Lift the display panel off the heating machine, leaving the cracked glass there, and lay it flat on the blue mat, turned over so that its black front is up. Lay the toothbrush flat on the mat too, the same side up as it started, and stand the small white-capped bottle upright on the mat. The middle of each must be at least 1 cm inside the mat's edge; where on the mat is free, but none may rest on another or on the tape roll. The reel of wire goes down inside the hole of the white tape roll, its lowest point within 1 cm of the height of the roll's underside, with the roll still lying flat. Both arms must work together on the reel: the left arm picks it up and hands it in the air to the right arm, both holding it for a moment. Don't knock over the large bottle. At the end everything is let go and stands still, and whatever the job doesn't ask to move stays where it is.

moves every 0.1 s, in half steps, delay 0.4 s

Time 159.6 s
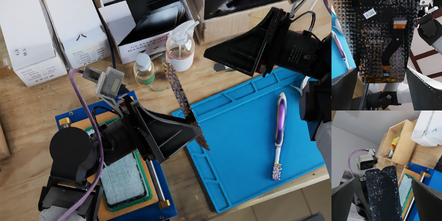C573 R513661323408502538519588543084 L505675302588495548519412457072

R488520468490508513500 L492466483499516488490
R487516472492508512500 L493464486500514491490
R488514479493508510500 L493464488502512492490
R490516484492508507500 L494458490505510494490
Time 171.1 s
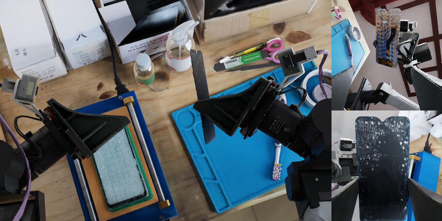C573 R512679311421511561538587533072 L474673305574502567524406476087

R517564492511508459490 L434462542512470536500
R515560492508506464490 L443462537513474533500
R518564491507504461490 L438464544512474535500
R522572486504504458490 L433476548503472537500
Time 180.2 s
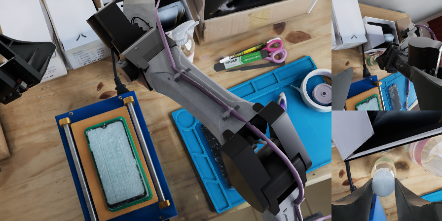C573 R482718347501583556600499500031 L440666329528536589572431506087

R558434461507498503490
R571460452
R550480464
R550488464497496496490
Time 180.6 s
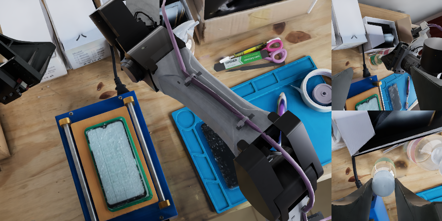C573 R484705346497579561600504500031 L440666329528536589572431506087

R558494457495494496490
R573494448495494496490
R553490463499494497490
R553492463499494497490
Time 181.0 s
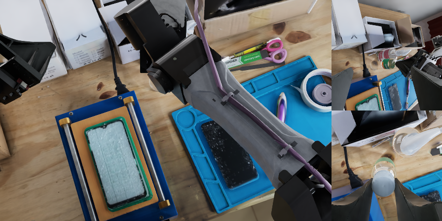C573 R493699341497578563600505499031 L440666329528536589572431506087

R561502460497494496490
R574506455497494496490
R550500468499494497490
R549502470499492497490
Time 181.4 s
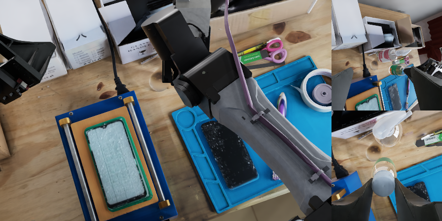C573 R504697335498578562600504498031 L440666329528536589572431506087

R558512470497492496490
R577516463497492496490
R549508475499490497490
R546514477499488497490
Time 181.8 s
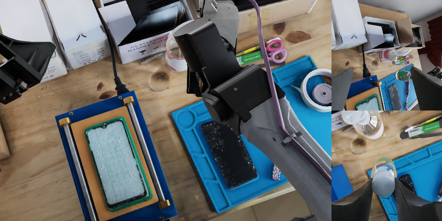C573 R514697330499578563600504497031 L440666329528536589572431506087

R554524479497488496490
R574534475495492496490
R546522482496490498490
R535536488496488498490
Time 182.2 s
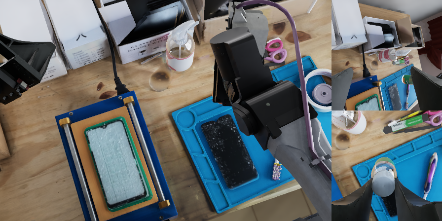C573 R525697327500577564600503497031 L440666329528536589572431506087

R534554494498486499490
R544572490495488497490
R528580487484488497490
R504584486476486495490
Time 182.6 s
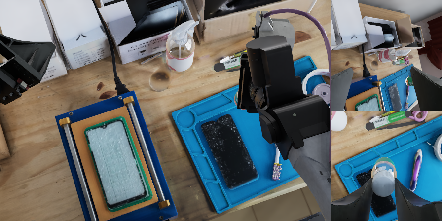C573 R536701325501577564600502495031 L440666329528536589572431506087

R491564491479486497490
R493546488485490499490
R491520491493492501490
R492514494495494502490
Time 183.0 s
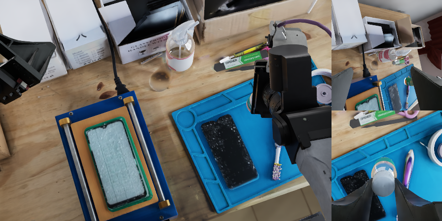C573 R543711325503579561600500496031 L440666329528536589572431506087

R493514492495494502490
R493514492496494500490
R494514493496494500524
R496512494496496500524
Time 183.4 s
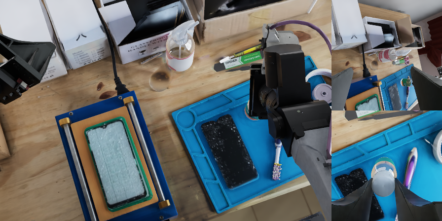C573 R543715325502582557600499498031 L440666329528536589572431506087

R497506496497498501517
R499506497
R499504497
hold
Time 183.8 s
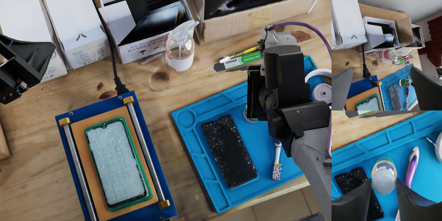C573 R543716324501583556600499500053 L440666329528536589572431506087

R501482494506500501500
R501462489513500501500
R501436483522500504500
R502416481529500505500
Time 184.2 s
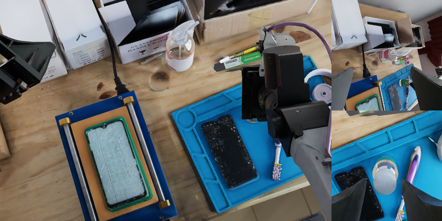C573 R542717324500583556600500500054 L440666329528536589572431506087

R501404474533500505500
R501396470535498505500
R500426480526498506500
R499456493514500502500
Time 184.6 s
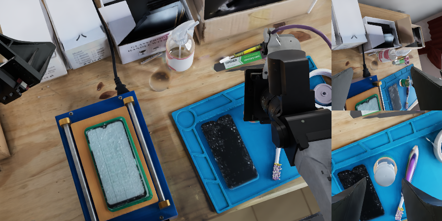C573 R543711322499579562600501500054 L440666329528536589572431506087

R498482499
R498486499
R497486501
R497484501
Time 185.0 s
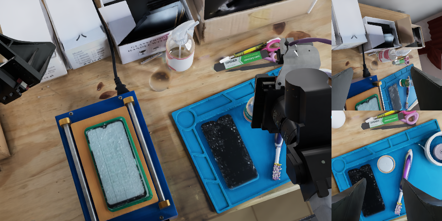C573 R543698318497567574600504501054 L440666329528536589572431506087

R496484503
R498482504
R500482504
R502486505
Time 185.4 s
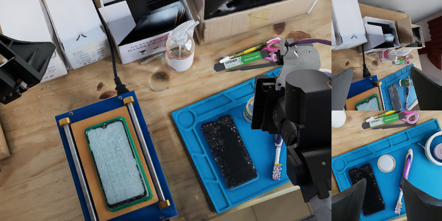C573 R543698317496568573600504502054 L440666329528536589572431506087

R502494501
hold
hold
hold
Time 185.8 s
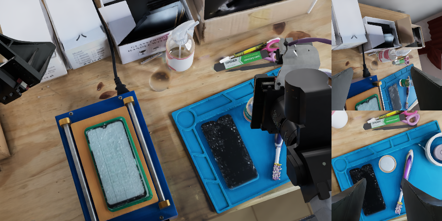C573 R543696318496567574600504502054 L440666329528536589572431506087

hold
hold
hold
hold
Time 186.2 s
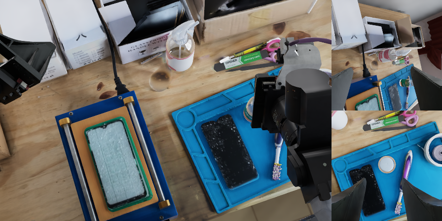C573 R543696318497567574600503501054 L440666329528536589572431506087

hold
hold
hold
hold
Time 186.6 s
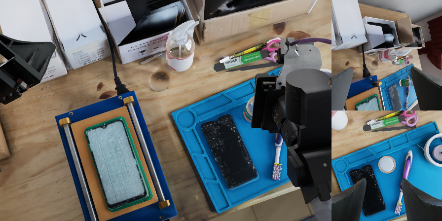C573 R543696318497567574600504501054 L440666329528536589572431506087

hold
hold
hold
hold
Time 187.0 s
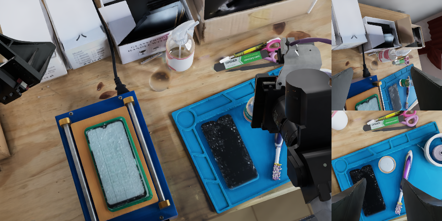C573 R543696318497567574600504501054 L440666329528536589572431506087

done
